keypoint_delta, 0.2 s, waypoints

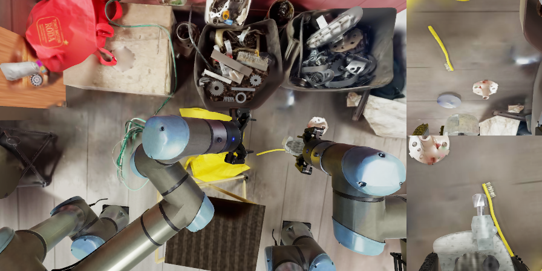R 308 599 -96, 10 99 -2, -21 0 -98, 61. L 125 512 -50, 68 73 -5, 8 0 100, 87. Camera 864, -3 99 -10, 100 3 0

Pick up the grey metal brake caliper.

R406461537488500464515500541 L500499500499501504498500495
